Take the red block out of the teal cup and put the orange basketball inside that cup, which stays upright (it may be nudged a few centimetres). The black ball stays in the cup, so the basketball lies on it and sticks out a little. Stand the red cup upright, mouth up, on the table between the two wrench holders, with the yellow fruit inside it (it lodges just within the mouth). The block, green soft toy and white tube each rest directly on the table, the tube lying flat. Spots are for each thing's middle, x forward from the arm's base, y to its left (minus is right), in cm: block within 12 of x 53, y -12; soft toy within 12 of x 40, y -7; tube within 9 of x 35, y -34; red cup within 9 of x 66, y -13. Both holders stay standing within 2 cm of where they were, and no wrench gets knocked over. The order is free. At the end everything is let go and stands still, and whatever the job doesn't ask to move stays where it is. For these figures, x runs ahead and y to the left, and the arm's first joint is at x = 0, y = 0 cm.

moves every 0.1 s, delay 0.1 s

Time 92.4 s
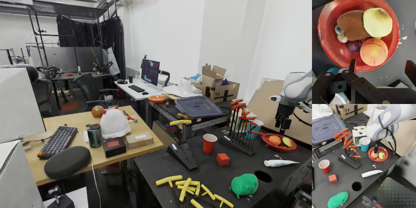C521 R688622451501600499462499407078e692479364

R496500504
R496500504
R496500504
R497500504
R497500504
R498500503
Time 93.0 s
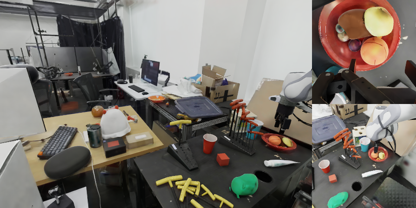C521 R687622451501600499464500407078e692479364

R498500502
R498500501
R498499501
R499515501
R501532501
R501541501
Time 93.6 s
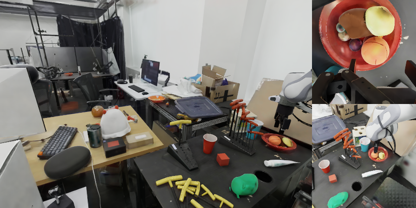C521 R687623452501600499464499407078e692480365

R501544503
R501541506
R501536508503500501500
R502528508503500500500
